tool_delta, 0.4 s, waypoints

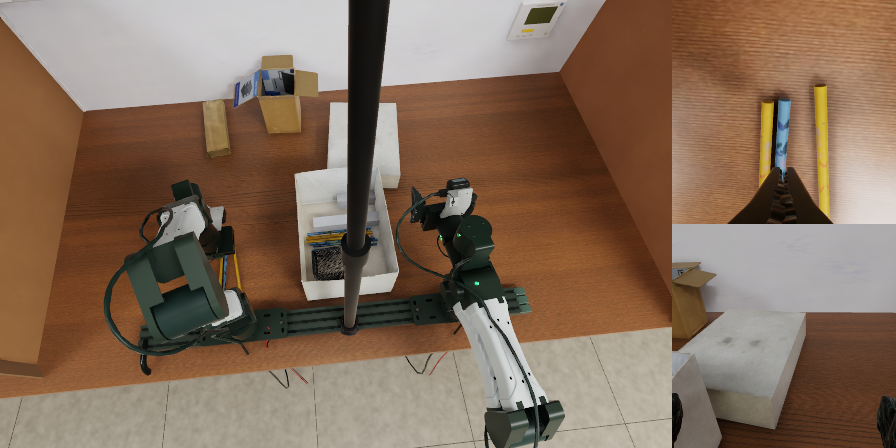R 213 702 450, -21 8 98, 98 5 20, 93. L -305 841 352, -2 100 9, 99 1 15, 4. Camera 890, -1 89 46, 100 2 0

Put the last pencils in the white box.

R500500500 L452505482500505499499
